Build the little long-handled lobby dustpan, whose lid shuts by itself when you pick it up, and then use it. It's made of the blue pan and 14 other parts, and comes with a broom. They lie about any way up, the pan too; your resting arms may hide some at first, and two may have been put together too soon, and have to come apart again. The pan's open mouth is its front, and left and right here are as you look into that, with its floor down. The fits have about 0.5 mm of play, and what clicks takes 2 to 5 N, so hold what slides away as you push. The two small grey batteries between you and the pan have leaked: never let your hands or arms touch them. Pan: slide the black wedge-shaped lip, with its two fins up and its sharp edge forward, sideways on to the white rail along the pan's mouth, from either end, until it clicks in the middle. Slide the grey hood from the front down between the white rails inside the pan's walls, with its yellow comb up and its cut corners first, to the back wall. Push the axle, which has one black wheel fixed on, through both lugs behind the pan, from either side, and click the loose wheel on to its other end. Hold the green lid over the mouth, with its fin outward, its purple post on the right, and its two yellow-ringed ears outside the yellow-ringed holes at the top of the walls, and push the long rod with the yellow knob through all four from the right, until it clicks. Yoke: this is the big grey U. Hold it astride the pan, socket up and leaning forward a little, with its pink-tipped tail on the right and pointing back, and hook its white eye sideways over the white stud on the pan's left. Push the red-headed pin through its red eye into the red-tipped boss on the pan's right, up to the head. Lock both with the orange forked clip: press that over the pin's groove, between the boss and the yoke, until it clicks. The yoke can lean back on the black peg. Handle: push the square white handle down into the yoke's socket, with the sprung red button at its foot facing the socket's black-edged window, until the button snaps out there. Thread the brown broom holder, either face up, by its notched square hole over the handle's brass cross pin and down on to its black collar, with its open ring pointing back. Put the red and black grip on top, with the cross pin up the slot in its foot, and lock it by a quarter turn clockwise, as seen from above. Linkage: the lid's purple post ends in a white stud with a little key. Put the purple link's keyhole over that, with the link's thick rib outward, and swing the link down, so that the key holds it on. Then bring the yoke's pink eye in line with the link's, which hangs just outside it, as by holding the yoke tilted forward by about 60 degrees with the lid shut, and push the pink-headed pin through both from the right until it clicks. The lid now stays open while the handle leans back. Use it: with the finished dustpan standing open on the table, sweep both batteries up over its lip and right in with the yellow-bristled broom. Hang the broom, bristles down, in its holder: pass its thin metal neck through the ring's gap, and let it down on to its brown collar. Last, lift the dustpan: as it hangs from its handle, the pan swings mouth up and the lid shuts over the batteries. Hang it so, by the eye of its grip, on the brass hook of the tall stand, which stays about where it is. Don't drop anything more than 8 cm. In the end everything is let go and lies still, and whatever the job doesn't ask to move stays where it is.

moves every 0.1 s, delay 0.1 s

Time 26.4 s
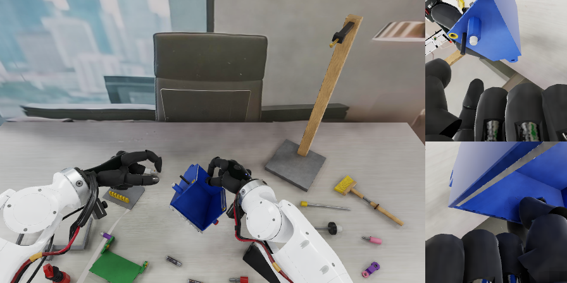C547 R500646356407533516475475406001e568614242 L471622339597521488505530595026e404604230

R486504511503492482500 L478516501510502517500
R487505511503493482500 L478518500509502517500
R487507511503493482500 L478520500509501516500
R486508511503493482500 L479522500509501516500
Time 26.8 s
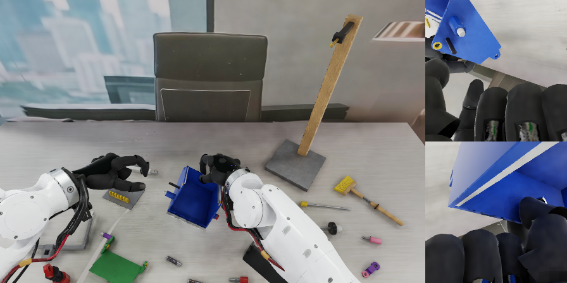C547 R495649359418556508480485403001e568612251 L461629340588546492501516599027e399600229

R486508511503493483500 L481522500509502515500
R490504508502495490500 L488514499505501509500
R492503507502497492500 L490512499504501508500
R492505506502496490500 L489513500505501509500
